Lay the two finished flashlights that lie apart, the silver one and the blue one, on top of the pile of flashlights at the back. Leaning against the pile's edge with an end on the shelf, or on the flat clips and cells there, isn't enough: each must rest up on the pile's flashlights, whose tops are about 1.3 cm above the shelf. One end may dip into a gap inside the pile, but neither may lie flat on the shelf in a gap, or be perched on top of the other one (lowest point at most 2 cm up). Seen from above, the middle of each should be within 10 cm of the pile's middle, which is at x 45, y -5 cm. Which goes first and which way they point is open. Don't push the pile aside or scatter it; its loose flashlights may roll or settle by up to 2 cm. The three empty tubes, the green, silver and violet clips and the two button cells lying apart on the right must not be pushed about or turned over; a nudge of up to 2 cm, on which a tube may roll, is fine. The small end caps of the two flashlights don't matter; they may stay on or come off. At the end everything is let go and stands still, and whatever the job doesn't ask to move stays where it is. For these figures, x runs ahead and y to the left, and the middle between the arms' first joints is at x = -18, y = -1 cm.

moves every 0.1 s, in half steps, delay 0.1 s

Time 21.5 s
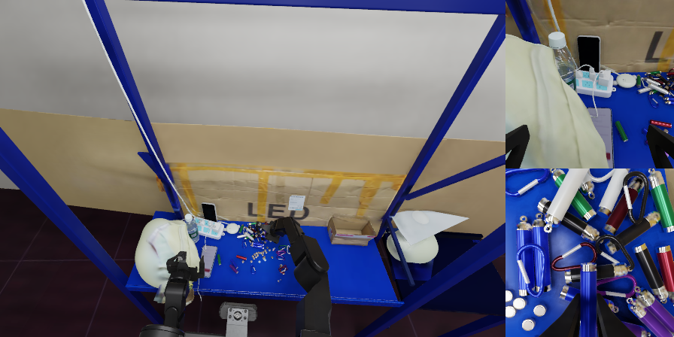C546 R524817422465592518526491596013e563739352 L439762370507539592600500493099e419796269

R495500510
R495496508
R498496504e496500500
R498496504
R492494505
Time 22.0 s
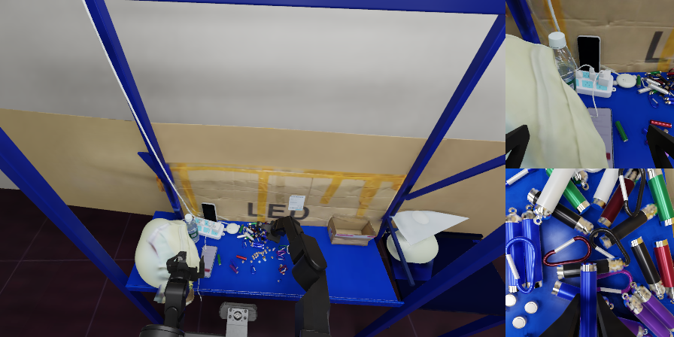C546 R524817423467592519525489596013e561738352 L439762370507539592600500493099e419796269

R492498501
R494496502
R496496502
R496498502
hold
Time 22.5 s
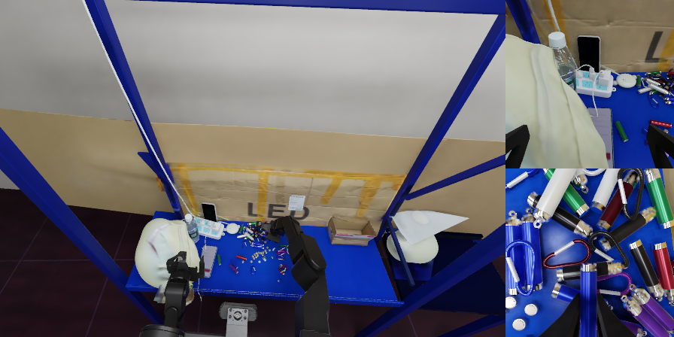C546 R523817423466592519525490596013e561738352 L439762370507539592600500493099e419796269

hold
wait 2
R502500500500502500524
R502498500500502500524
R500496502500500502520
hold
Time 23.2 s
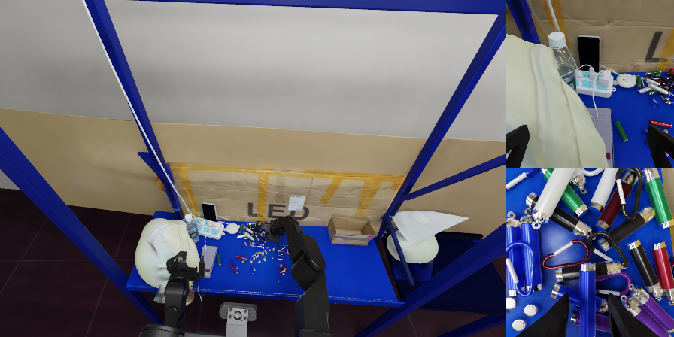C546 R522817423465592519525490596035e560738352 L439762370507539592600500493099e419796269

R506502500
R504502500
hold
R506488498
R512474495
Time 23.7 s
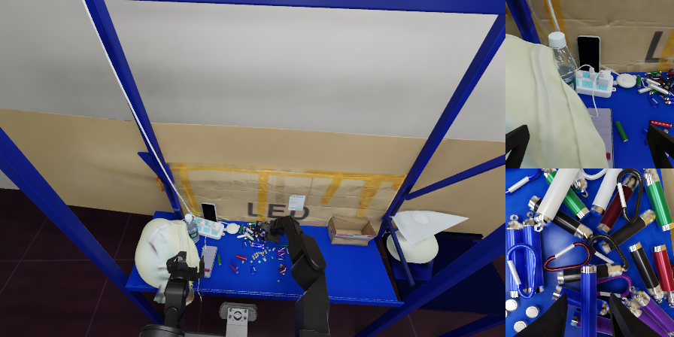C546 R524817423468593518525490596035e563738351 L439762370507539592600500493099e419796269

R509440491
R529426484
R535414480
R531406482504498504500
R511438491506498504500
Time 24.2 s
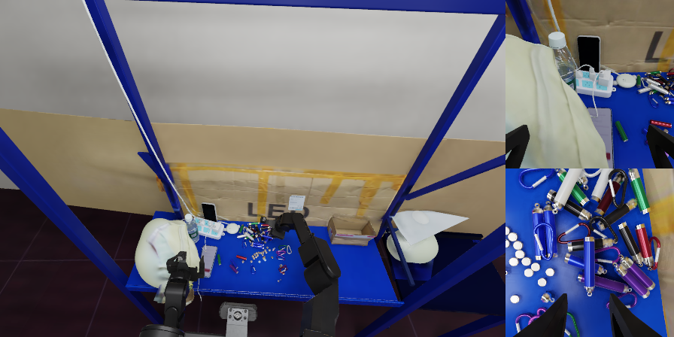C546 R530799419468593517526491596035e575740347 L439762370507539592600500493099e419796269

R500476498506498504500
R496504494
R497508492
R500506494
R500504496
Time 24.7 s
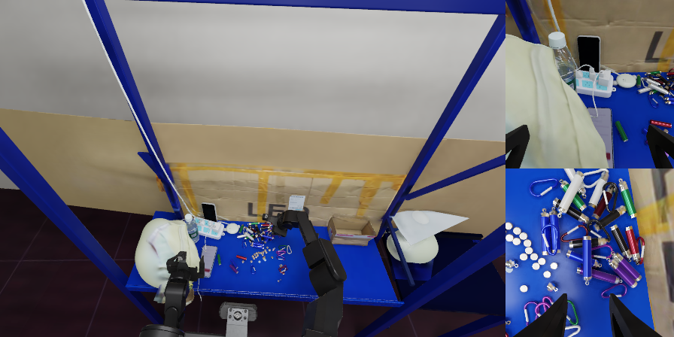C546 R529796419466592519526489596035e579741345 L439762370507539592600500493099e419796269

R504504498
R504504498
R504502498
R504502500
hold
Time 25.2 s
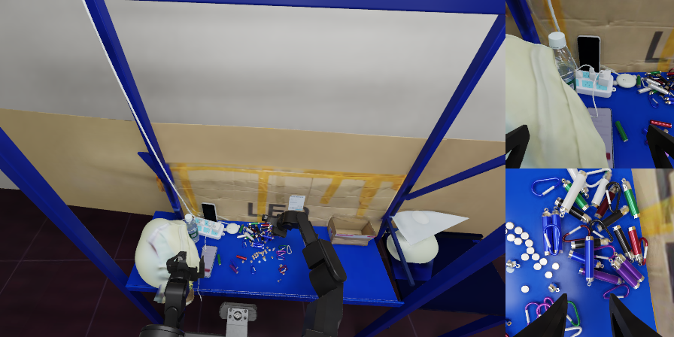C546 R529796419466592519525489596035e579741345 L439762370507539592600500493099e419796269

hold
hold
hold
hold
hold
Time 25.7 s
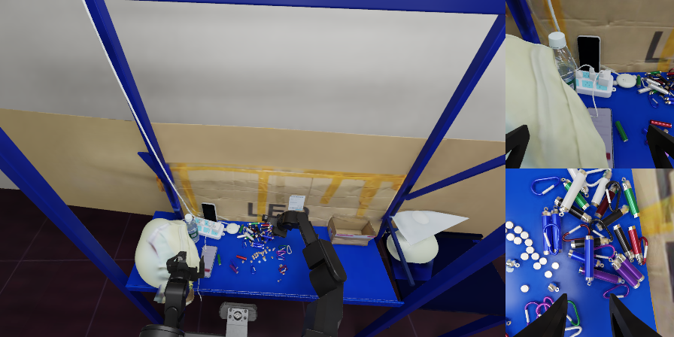C546 R530796419466592519525489596035e579741344 L439762370507539592600500493099e419796269

hold
hold
hold
hold
hold
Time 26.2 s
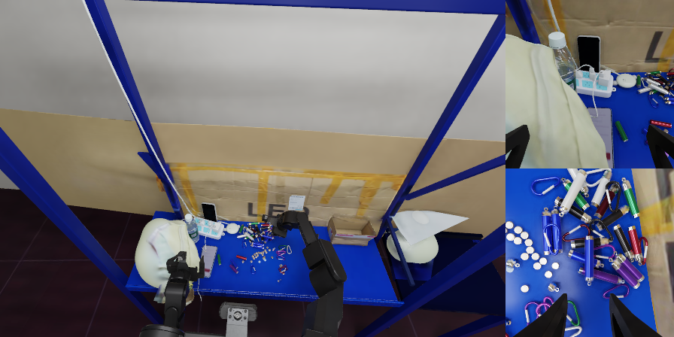C546 R529796419466592519525489596035e579741344 L439762370507539592600500493099e419796269

hold
hold
hold
hold
hold
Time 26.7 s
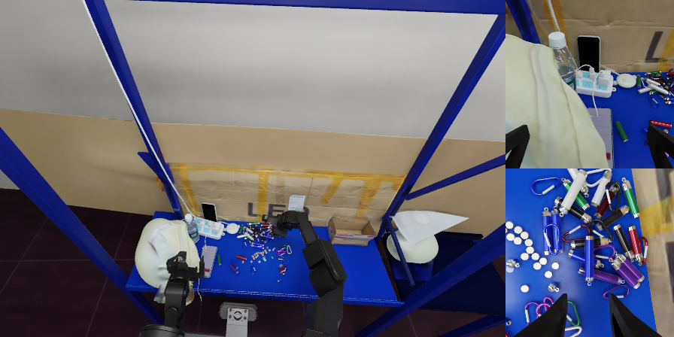C546 R529796419466592519525489596035e579741344 L439762370507539592600500493099e419796269

done
